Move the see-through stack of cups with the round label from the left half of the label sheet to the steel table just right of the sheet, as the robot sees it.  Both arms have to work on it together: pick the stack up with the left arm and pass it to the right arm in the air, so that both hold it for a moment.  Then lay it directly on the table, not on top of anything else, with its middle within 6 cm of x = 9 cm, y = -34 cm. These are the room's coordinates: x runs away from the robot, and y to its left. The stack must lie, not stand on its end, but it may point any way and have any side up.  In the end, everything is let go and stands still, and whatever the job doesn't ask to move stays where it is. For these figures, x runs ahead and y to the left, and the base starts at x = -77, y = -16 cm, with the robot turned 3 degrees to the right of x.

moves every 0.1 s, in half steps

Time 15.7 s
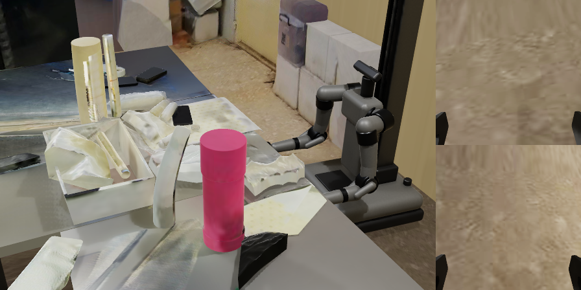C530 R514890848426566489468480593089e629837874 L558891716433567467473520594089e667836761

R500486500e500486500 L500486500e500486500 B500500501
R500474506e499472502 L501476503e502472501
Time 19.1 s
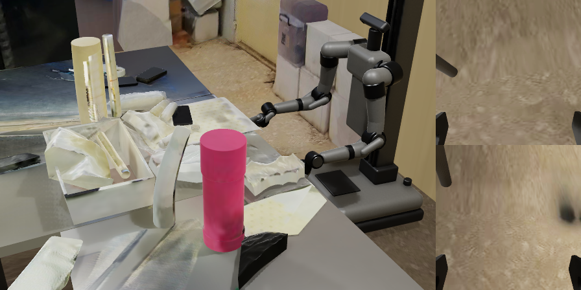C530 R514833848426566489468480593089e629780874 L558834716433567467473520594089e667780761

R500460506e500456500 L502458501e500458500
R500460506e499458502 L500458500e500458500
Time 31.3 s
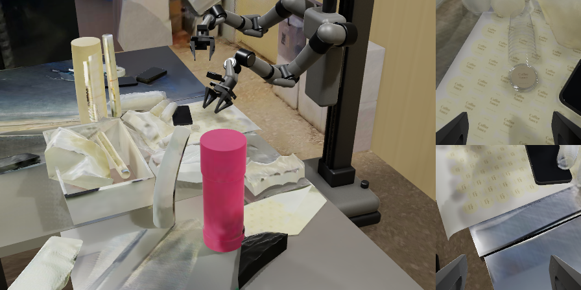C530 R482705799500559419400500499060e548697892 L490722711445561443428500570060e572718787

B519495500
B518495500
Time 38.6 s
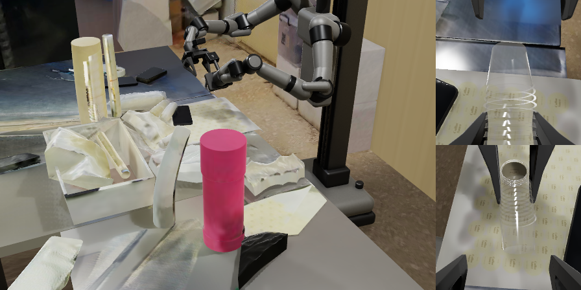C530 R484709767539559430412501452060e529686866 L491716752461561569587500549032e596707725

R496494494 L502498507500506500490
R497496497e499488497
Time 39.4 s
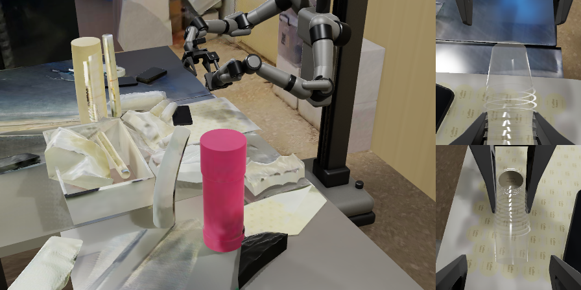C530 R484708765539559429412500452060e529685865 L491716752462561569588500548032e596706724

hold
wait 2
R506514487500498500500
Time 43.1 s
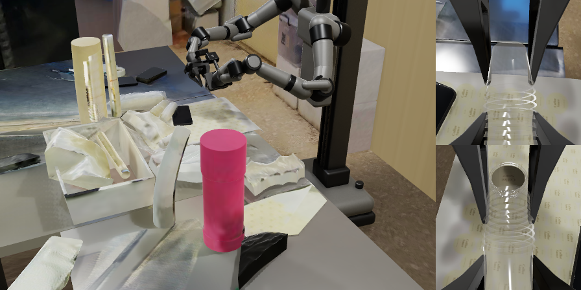C530 R487717758539559429412500452032e529688860 L491716752462561569588500548033e596705724

L500498500500500500530
L500498500500500500526
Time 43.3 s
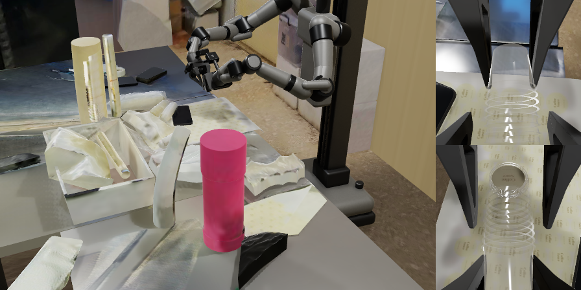C530 R488717758540559430413500451032e529688860 L491716752462561569588500548057e596705724

R496500505 L500498500500500500507
R496500505
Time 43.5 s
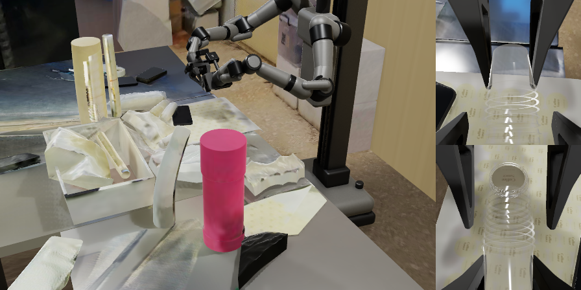C530 R488717758540559430413500451031e529688860 L491716752462561569588500548060e596705724

R497500503
hold
R487498519 L506486487
R479500537 L515474473
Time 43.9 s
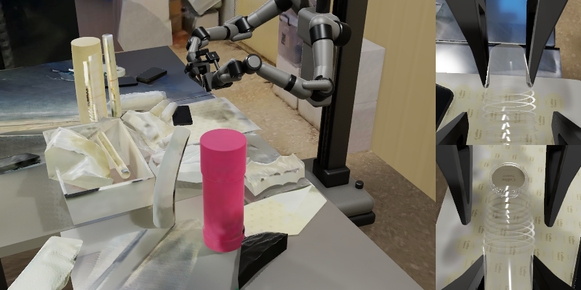C530 R487717759540559430413500451031e530688861 L492715751463561570588499548060e597705723

R472502552500510500490 L521460454
R469502555499520497490 L526454447e525454468
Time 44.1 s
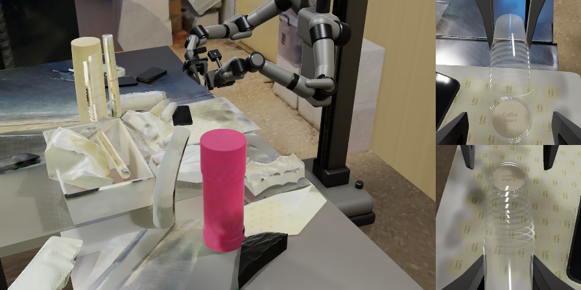C530 R484717764537559428411500454031e530688865 L494710747463561570588499547060e599702721

R474508546499522497490 L525460456e525450468
R471510549500528500490 L519464456
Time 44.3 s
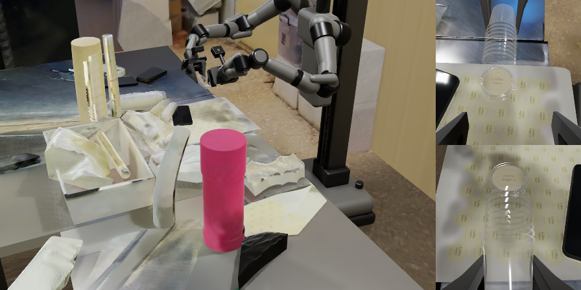C530 R482718769531559425408500462031e531688870 L497706743463561570588500547060e601698719

R466510558500534500490 L515472456
R461514565500536500490 L511486474
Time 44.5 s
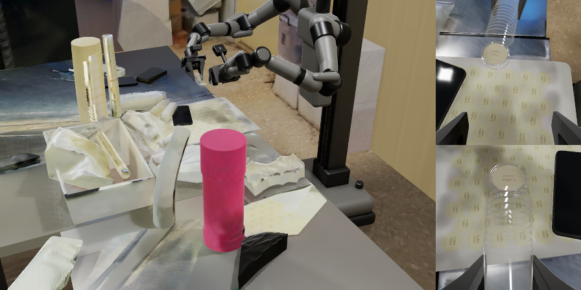C530 R478718774522559422404500473031e532689875 L498703740462561569588500548060e602696717

R461522567501536498490 L504496489e511472487
R468526559501536498490 Le510470489
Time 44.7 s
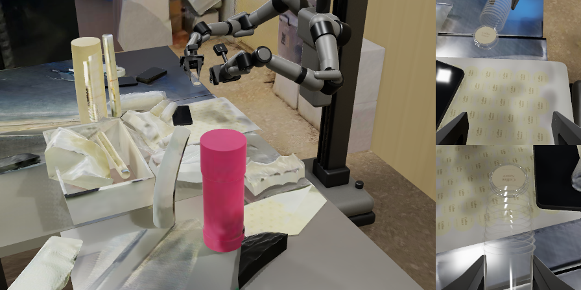C530 R474720780512559420401500485031e534690880 L499703740464561571589499546060e603694716

R468528557500536500490 L499500491
R472530554500536500490 L497498491
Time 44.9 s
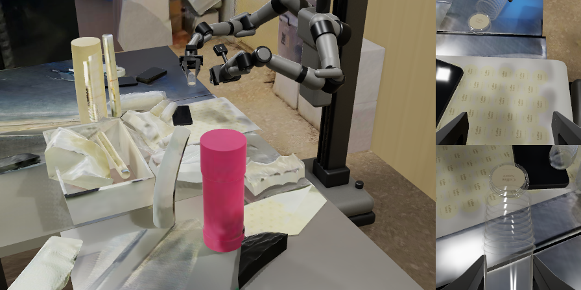C530 R471723786501558419400500498031e537692885 L499703740464561570589499547060e604693716

R475534551501536498490 L496500494
R479540544501536498490 L497500495
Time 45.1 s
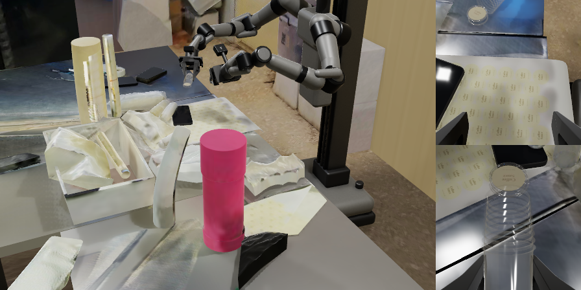C530 R468726790491559420401500511031e539694888 L499703739463561570588499547060e604692716

R482540536498534499490 L499500496e507476492
R491528522499522497490 Le507474492
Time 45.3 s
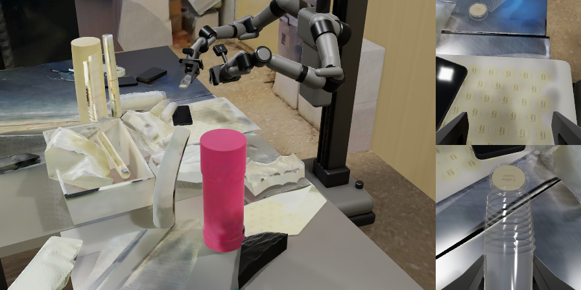C530 R466730794483558421402501522031e541697889 L498703739462561570588500548060e604691715

R497528516501512498490
R494522513500510500490
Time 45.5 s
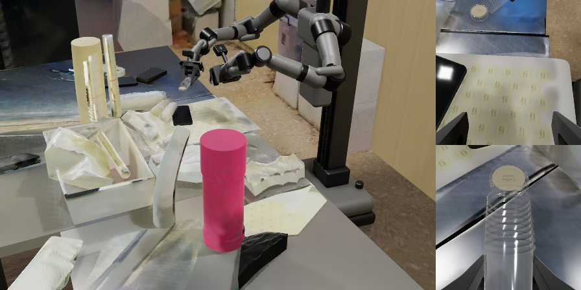C530 R466732795480559422403501525031e542698890 L498703739463562569588500548060e605690715

R494520513500510500490
R497520508
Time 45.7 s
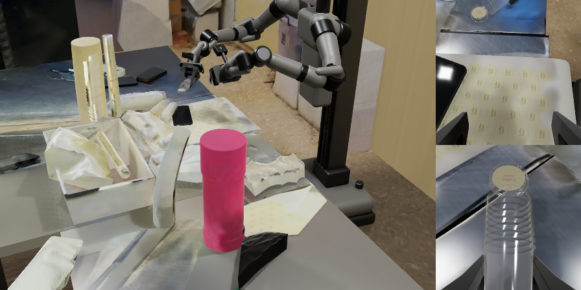C530 R465735796478559422404501528031e542700890 L498703739462561569588500548060e605690715

R497514503
R495514503
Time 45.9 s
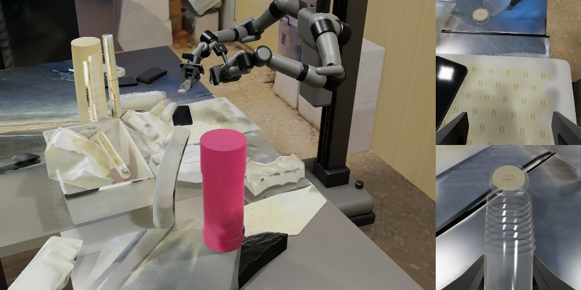C530 R465736796478559422404501528031e543700890 L498703739462561569588500548060e605690715

R496516505 Le504482495
R497518508 Le504480495
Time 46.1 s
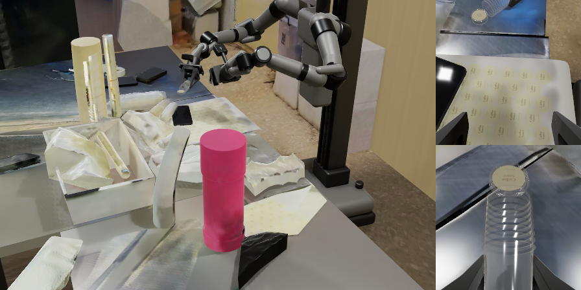C530 R465737797478559422404501528032e543700890 L498703739463561570588499547060e605689714

R499514504 L499496497
R497514503
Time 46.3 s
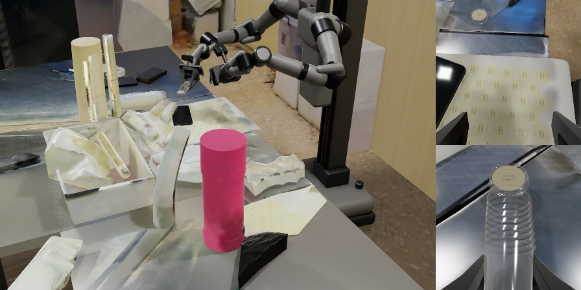C530 R464738797477559422404501529032e543701890 L498703739463561570588499548060e605688714

R499510504
R502508501
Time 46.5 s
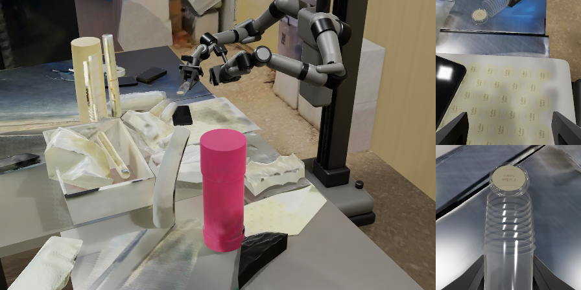C530 R464738797477559422404501529032e543701890 L498703739463561569588500548060e605688714

R502504501
hold
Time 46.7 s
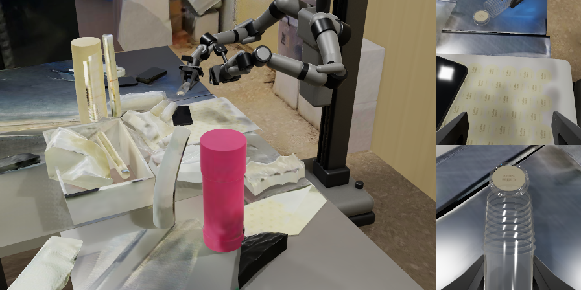C530 R464739797477559422404501529032e543701890 L498703739462561569588500548060e605688714

hold
hold
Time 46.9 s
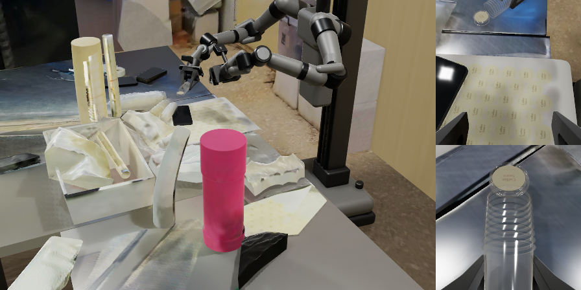C530 R464739797477559422404501529032e543701890 L498703739462561569588500548060e605688714

hold
hold
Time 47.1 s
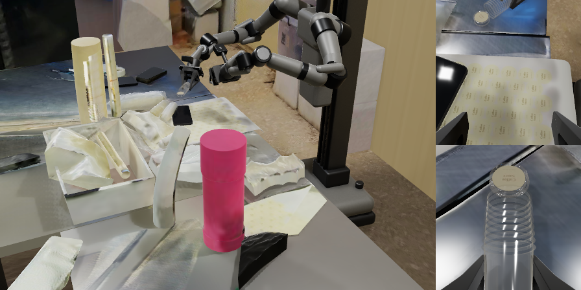C530 R464739797477559422404501529032e543701890 L498703739462561569588500548060e605688714

hold
R500500500500500500531
R500500500500500500531
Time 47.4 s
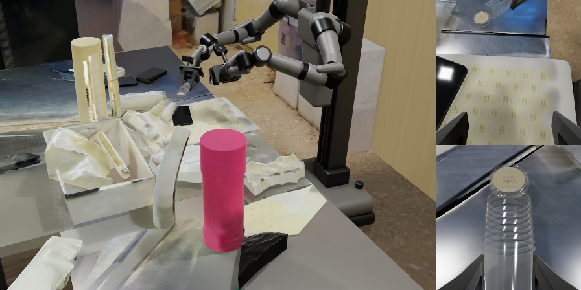C530 R464739797477559422404501529044e543701890 L498703739462561569588500548060e605688714

R500498500500500500527
R500500500500500500507
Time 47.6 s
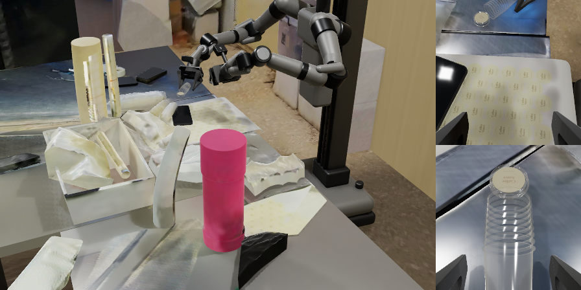C530 R464739797477559422404501529060e543701890 L498703739462561569588500548060e605688714

hold
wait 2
R504486514
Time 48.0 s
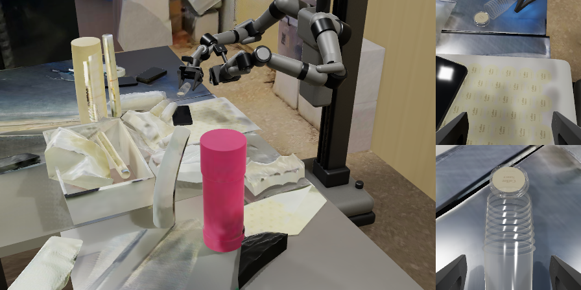C530 R465739797477559422404501529061e543701891 L498703739462561569588500548060e605688714

R508476526
R513452544
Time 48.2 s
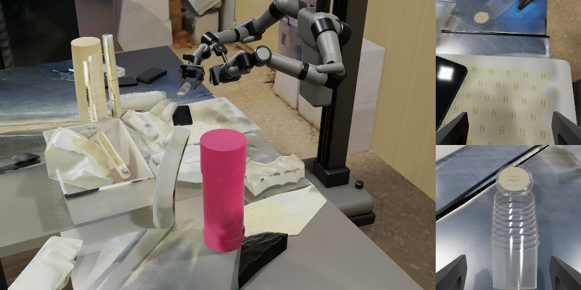C530 R466736800478558422404501528061e544700893 L498703739462561569588500548060e605688714

R513434557
R513424555
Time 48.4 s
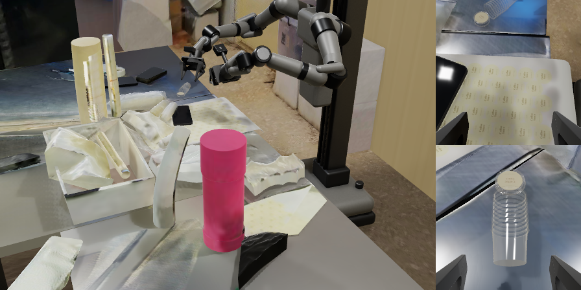C530 R467729805477558422404500529061e546695898 L498703739462561569588500548060e605688714

R515424549
R511456529
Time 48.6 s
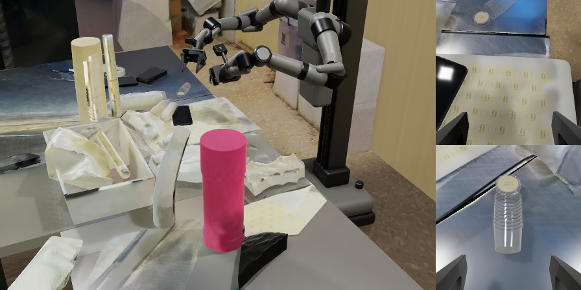C530 R468722810476558422404499529061e547691902 L498703739462561569588500548060e605688714

R507486511
R507502498
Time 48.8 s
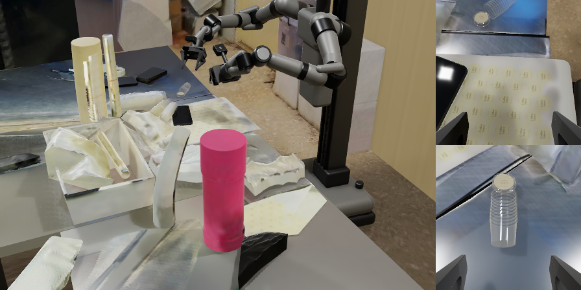C530 R467721811475559423404499529061e548690903 L498703739462561569588500548060e605688714

R507502498
R505498497
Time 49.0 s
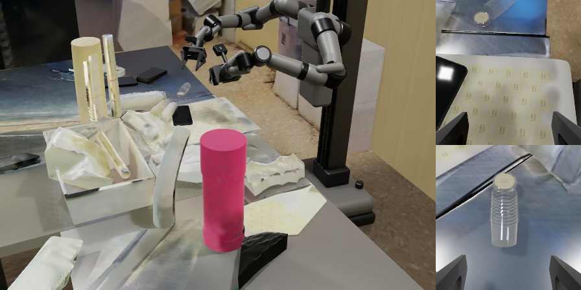C530 R468721811476559423404499529061e548690903 L498703739462561569588500548060e605688714

R505498497
R503498497
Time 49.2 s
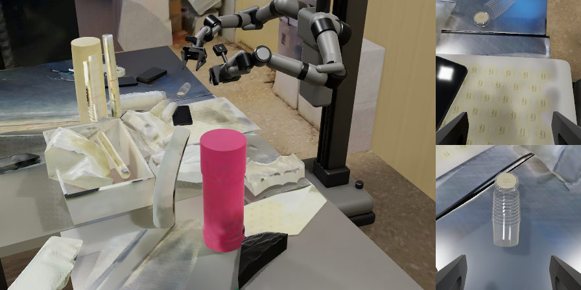C530 R468722811476559423404500529061e548690903 L498703739462561569588500548060e605688714

hold
hold
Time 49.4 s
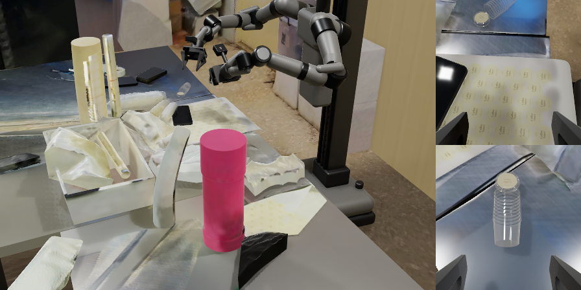C530 R468722811477559423404500529061e548690903 L498703739462561569588500548060e605688714

hold
hold
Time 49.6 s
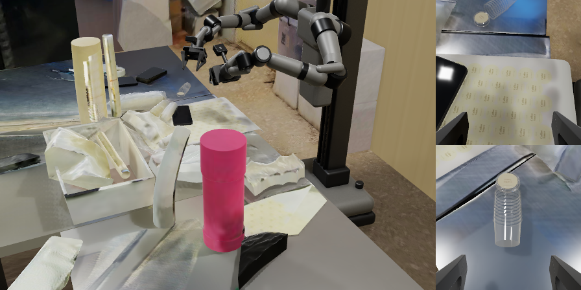C530 R468722811477559423404500529061e548690903 L498703739462561569588500548060e605688714

hold
hold
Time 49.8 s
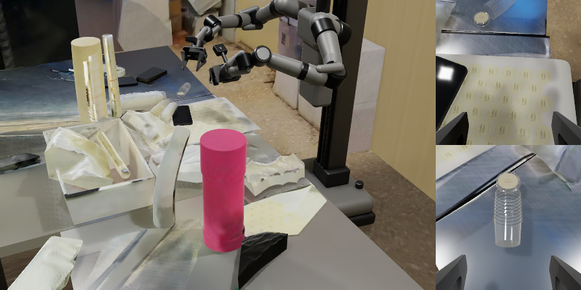C530 R468722811477559423404500529061e548690903 L498703739462561569588500548060e605688714

hold
hold
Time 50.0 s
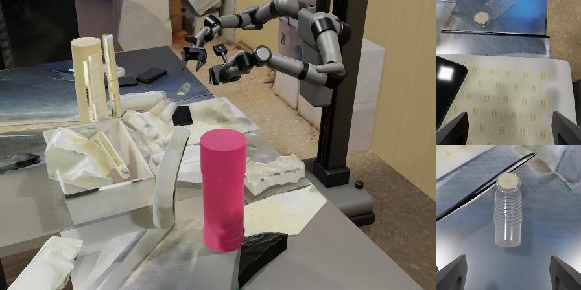C530 R468722811477559423404500529061e548690903 L498703739462561569588500548060e605688714

hold
hold
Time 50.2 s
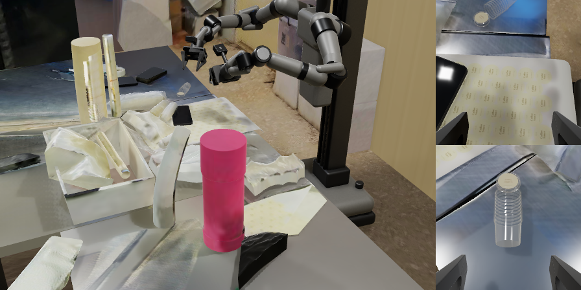C530 R468722811477559423404500529061e548690903 L498703739462561569588500548060e605688714

hold
hold
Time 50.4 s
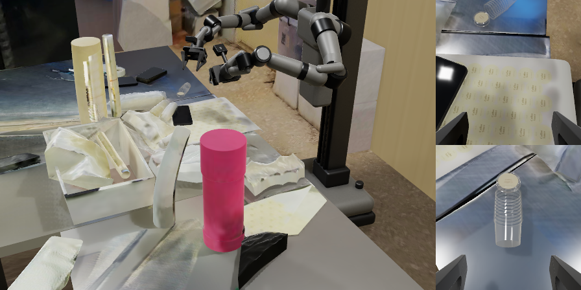C530 R468722811477559423404500529061e548690903 L498703739462561569588500548060e605688714

done
